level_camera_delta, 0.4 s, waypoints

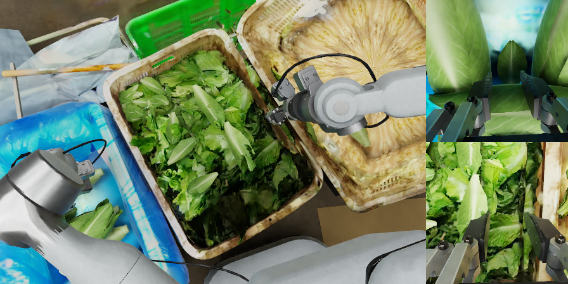R 164 843 352, -22 93 30, 84 3 53, 39. L -463 1042 124, -33 93 -18, 48 0 -88, 30. Camera 1378, 0 95 30, 100 0 0

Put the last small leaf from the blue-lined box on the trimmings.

R500500500500500500501 L484540491500500500499
